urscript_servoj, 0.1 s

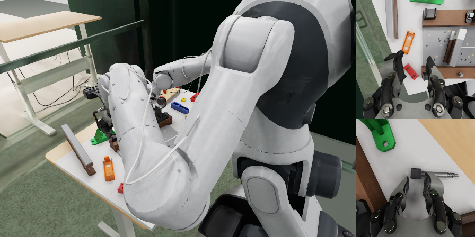R joints -32 -92 36 -26 -56 -24 28, 570 23 21, 37 52 -77, 75 -65 -8, 28. L joints 82 -31 -78 -125 34 20 -67, 392 286 215, 48 -13 -87, -26 -96 0, 39. Camera -114 660 698, 44 -67 -60, -83 -55 0
servoj([-0.5626, -1.6012, 0.6323, -0.4465, -0.9723, -0.4122, 0.4910]) # right
rq_move(197) # right
servoj([1.4302, -0.5429, -1.3588, -2.1846, 0.5898, 0.3437, -1.1720]) # left
rq_move(172) # left

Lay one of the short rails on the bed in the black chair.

servoj([-0.5678, -1.5896, 0.6362, -0.4807, -0.9667, -0.4058, 0.5132]) # right
rq_move(196) # right
servoj([1.3800, -0.5531, -1.3333, -2.2028, 0.6048, 0.3744, -1.2140]) # left
rq_move(157) # left
